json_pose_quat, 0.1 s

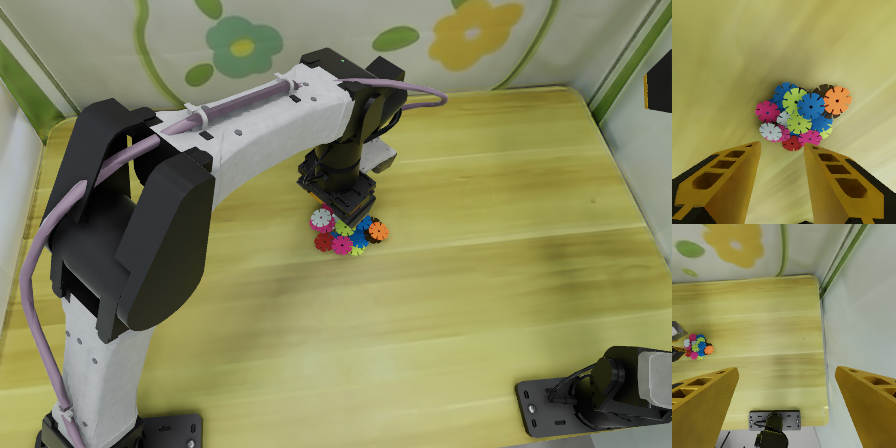R 279 -358 298, 45 -1 -89, -1 -100 0, 94. L 301 15 57, 0 -2 -100, -75 -66 1, 42. Camera -5 69 621, 44 -8 -90, -9 -99 5
{"right": {"position": [0.279, -0.358, 0.298], "rotation": [0.002, 0.972, -0.003, 0.233], "gripper": 0.094}, "left": {"position": [0.301, 0.015, 0.057], "rotation": [0.008, 0.912, -0.410, 0.005], "gripper": 0.042}}

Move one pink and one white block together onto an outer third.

{"left": {"position": [0.305, 0.032, 0.063], "rotation": [0.046, 0.868, -0.494, 0.028], "gripper": 0.043}}
